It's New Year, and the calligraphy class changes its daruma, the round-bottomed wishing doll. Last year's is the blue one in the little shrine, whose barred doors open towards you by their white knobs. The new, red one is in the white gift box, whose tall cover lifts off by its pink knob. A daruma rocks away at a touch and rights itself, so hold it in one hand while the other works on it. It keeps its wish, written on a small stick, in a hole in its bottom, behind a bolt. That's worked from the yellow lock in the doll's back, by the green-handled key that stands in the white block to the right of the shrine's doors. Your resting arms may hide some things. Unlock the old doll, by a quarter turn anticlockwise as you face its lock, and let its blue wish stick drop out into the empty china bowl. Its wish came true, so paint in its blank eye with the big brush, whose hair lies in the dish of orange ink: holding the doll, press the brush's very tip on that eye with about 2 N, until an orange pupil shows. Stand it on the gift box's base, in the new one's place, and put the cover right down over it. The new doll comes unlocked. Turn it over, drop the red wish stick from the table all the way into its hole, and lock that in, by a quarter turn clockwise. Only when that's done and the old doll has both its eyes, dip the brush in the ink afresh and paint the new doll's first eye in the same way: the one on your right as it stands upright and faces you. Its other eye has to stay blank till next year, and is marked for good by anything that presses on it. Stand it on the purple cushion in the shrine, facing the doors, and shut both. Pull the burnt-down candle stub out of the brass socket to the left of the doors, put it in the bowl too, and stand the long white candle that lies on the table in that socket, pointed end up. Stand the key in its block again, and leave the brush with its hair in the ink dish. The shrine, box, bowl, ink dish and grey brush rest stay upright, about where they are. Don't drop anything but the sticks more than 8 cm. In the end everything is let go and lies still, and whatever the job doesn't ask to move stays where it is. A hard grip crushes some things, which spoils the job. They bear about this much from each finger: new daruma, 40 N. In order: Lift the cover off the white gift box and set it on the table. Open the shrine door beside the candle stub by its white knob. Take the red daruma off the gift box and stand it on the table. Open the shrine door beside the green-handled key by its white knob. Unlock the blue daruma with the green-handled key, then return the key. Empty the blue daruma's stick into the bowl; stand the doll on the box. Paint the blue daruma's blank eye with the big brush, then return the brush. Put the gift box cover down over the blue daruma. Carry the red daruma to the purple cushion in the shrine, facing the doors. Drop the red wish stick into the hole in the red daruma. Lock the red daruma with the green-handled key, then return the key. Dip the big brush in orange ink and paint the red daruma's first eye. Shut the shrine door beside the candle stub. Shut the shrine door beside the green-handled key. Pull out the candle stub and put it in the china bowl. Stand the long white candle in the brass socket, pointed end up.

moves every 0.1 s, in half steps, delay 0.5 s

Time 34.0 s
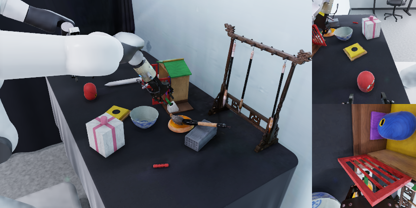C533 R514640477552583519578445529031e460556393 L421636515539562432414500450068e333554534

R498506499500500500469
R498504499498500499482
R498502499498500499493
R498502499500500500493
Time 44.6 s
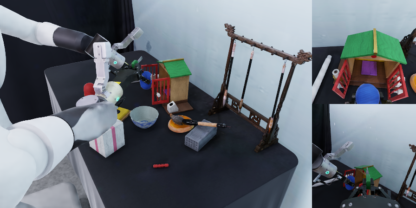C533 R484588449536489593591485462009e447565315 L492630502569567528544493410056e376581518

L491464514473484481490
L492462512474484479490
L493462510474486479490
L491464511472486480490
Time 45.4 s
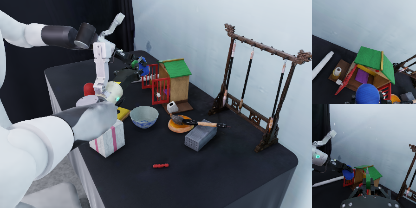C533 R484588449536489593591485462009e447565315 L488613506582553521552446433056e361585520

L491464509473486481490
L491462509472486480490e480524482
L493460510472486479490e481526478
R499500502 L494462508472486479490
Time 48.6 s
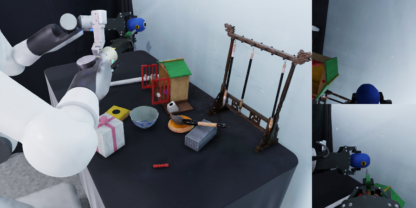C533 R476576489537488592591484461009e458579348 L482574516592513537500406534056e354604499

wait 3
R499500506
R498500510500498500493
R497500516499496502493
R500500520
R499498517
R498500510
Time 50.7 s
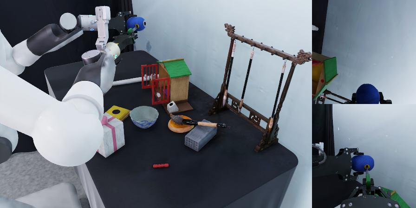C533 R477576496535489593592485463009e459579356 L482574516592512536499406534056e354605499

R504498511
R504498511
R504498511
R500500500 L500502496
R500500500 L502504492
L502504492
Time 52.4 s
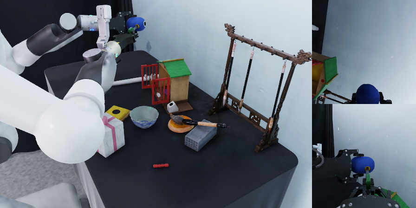C533 R477575498535489593592485463009e459579357 L482574516592512536499406534056e354605499

R493504481
R496504485
R497504488
R497504488
R496504485
R499502488
R500502491
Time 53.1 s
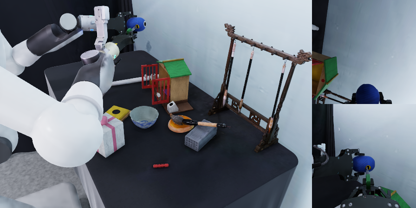C533 R476575496535489593592485464009e459579355 L482574516592512536499406534056e354605499

R498502490
R499502493
R502502496
hold
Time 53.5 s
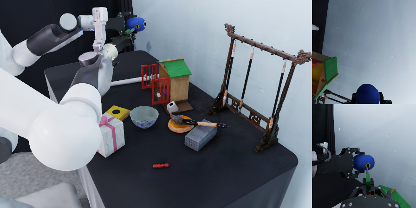C533 R475576493535489593592485464009e458579352 L482574516592512536499406534056e354605499

hold
R505502504500498500493
R509504509502496501493
R513502510
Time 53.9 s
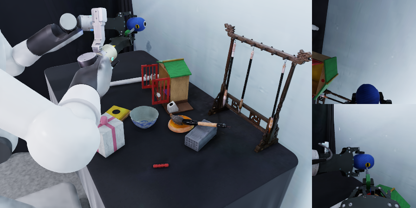C533 R474576492535489593592485464009e458579351 L482574516592512536499406534056e354605499

R511498514
R509496515502498501493
R507496510
R507496508
R504496511
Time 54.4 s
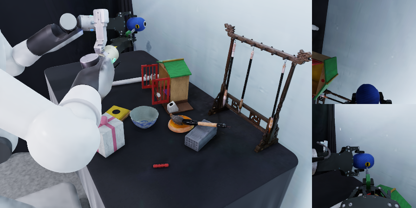C533 R475577493534489593593486465009e458579351 L482574516592512536499406534056e354605499

R503496508
R501496503
R502496501
R502496501
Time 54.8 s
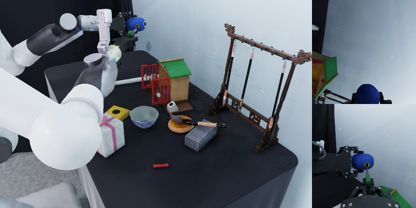C533 R477577495533488594593487466009e459579353 L482574516592512536499406534056e354605499

R502496501
R501496503
hold
hold
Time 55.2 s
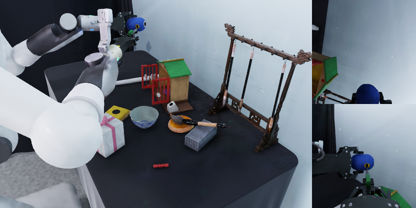C533 R477577496533488594593487466009e459579354 L482574516592512536499406534056e354605499

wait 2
R500498500
R499498502
R500496504
R501496507
R503496508
R502498510
R504498511
R504498511
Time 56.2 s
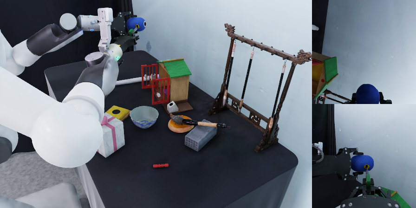C533 R477576496533488594593487466009e459579355 L482574516592512536499406534056e354605499

R504500511
R502500510
R503500508
R502500505
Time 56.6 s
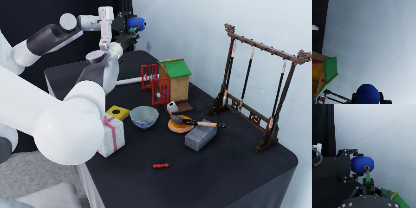C533 R478575498533488594593487466009e459579356 L482574516592512536499406534056e354605499

hold
R500500500
hold
hold
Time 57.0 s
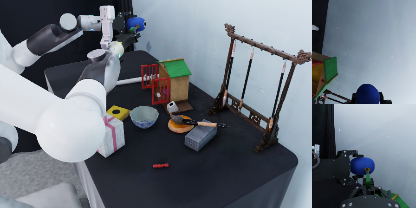C533 R478575500533488594593487466009e459579358 L482574516592512537499406534056e354605499

R499500497
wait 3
R501500498496502485493
R499500497490504469493
R501500498482506452493
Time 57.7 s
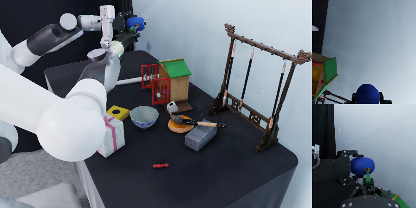C533 R478575500533488594593487466009e459579359 L482574517592512537499406534056e354605499

R500500500477506439493
R500498500476508432493
R500498500474510428493
R500498500474508427493
R498498499474508427493
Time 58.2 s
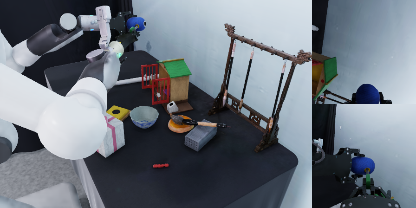C533 R479575500533488594587465465009e461576359 L482574516592512537499406534056e354605499

R497500501473508426493
R497498501473508426493
R497498503474508431493e509462513
R497500503475508434493e509464515
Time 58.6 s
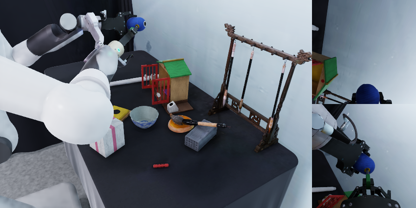C533 R479575500533488594559425469009e464569360 L482574516592512537499406534056e354605499

R497500503481506445493
R497500503483504455493
R497502503487502470493
R497502501492502483493
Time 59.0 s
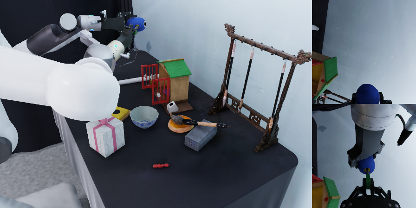C533 R479574499533488594501401487009e467558362 L482574516592512536499406534056e354605499

R497502501501500507493
R497504501509496528493
R497506497508496521493
R497506492503498508493
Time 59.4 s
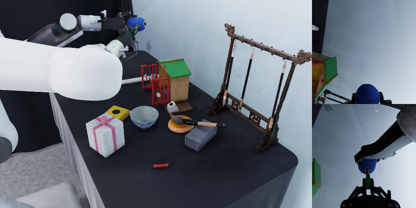C533 R479574500533488594468405499009e468553364 L482574516592512537499406534056e354605499

R493504486
R490504482
R489506475
R489508471
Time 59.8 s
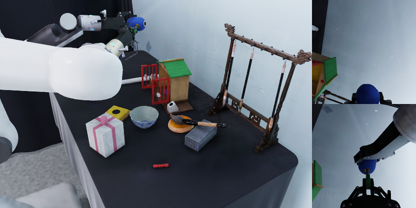C533 R479574500533488594476403496009e468553364 L482574516592512537499406534056e354605499

R495510473499502502493
R497512477498502504493
R504520473496506509493
R513530466494510513493
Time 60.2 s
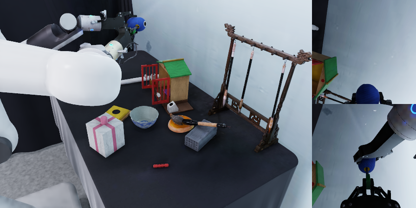C533 R478574497533488594478403495009e468554361 L482574516592512536499406534056e354605499

R522540466492516518493
R533546467487520523493
R533548471486520526493
R539548474487522527493
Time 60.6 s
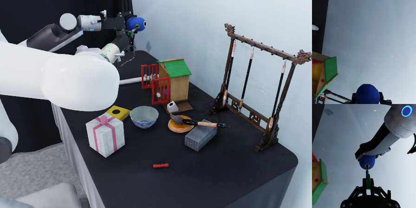C533 R477576492534489593480402496009e468554357 L482574516592512536499406534056e354605499

R538548476488522525493
R539552474487522527493
R538550476487522527493
R540550476486522525493
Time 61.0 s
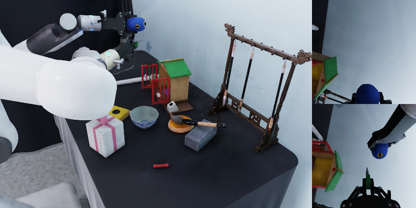C533 R483585485548505588497400507009e467556354 L482574516592512536499406534056e354605499

R534550483485520524493
R530550487484520526493
R525548494482520525493e500510533
R522546499481520522493
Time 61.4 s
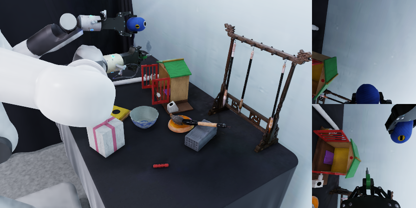C533 R492596479559523577519403515009e467558354 L482574516592512536499406534056e354605499

R518550504480520524493
R518550504480518524493
R520544505481518522493
R521544503479518521493
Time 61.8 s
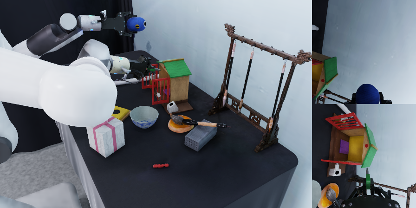C533 R498605475564541565537410521009e467559357 L482574516592512536499406534056e354605499

R511522505488510512493
R511518505490510508493
R513530500487512514493
R512528503488510512493
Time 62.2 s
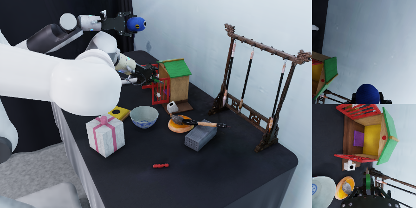C533 R502617475563562548556422527009e467559366 L482574516592512536499406534056e354605499

R509514504493506506493e497480530
R505512503495504506493e497480525
R510510502493506506493
R508512502493506506493
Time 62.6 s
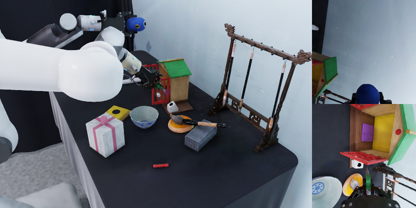C533 R505624475559573534567432529009e466557375 L482574516592512536499406534056e354605499

R505512503493504506493
R506510501496504505493
R505510503496504505493
R504514500495504506493
